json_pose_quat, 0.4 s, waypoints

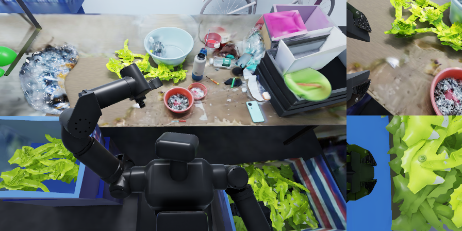R -103 -392 -332, -2 16 -99, -100 -7 1, 0. L 460 213 217, 45 19 -87, -73 -48 -48, 59. Camera -143 39 1073, 49 -3 -87, -3 -100 2
{"right": {"position": [-0.103, -0.392, -0.332], "rotation": [0.050, -0.728, 0.681, 0.063], "gripper": 0.000}, "left": {"position": [0.460, 0.213, 0.217], "rotation": [0.197, -0.846, 0.469, -0.156], "gripper": 0.059}}

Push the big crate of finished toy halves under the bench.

{"right": {"position": [-0.091, -0.366, -0.330], "rotation": [0.073, -0.723, 0.684, 0.069]}, "left": {"rotation": [0.197, -0.846, 0.470, -0.156], "gripper": 0.058}}
